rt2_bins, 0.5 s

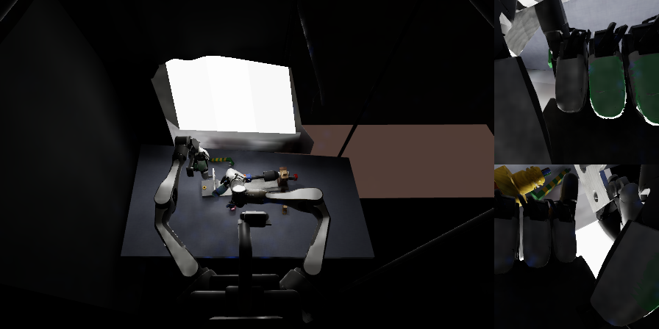R 429 145 138, 12 86 -50, -88 32 34, 69, tips 27 121 72, 30 27 78, 19 75 5, 35 73 -7, 50 72 -24. L 489 213 142, -49 -69 -53, 66 11 -75, 18, tips 39 -99 65, 37 -55 68, 19 -76 8, 34 -74 -5, 46 -74 -24. Camera -182 24 1294, 54 -1 -84, 0 -100 1

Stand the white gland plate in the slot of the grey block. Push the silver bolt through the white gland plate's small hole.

0 128 128 128 128 128 128 54 128 128 128 128 128 128 128 128 128 128 128 128 128 128 128 130 121 128 128 128 128 255 128 128 128 128 128 128 128 128 128 128 128 128 128 128 128
